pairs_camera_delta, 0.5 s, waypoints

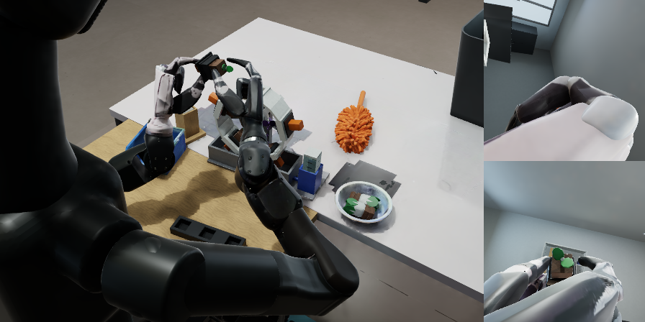R -36 -180 923, -68 -73 -3, 66 -63 40, 33, tips -14 87 168, -12 134 175, -20 99 121, -39 101 117, -57 106 111. L -79 -188 968, 88 -46 -12, -45 -73 -52, 18, tips 8 103 163, 7 145 175, 24 114 117, 31 107 108, 55 106 110. Camera 834, -2 -76 -65

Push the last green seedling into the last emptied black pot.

R: position x=-3 y=+0 z=+3 grip=-33 thumb thumb_x=+0 thumb_y=+3 thumb_z=-1 index index_x=+0 index_y=-4 index_z=-2 little little_x=+0 little_y=+0 little_z=+0 | L: position x=+0 y=+0 z=+1 rotation rx=+0.1 ry=+0.1 rz=-0.3 grip=-18 thumb thumb_x=+0 thumb_y=-1 thumb_z=+0 index index_x=+0 index_y=+0 index_z=+0 little little_x=+0 little_y=+0 little_z=+0
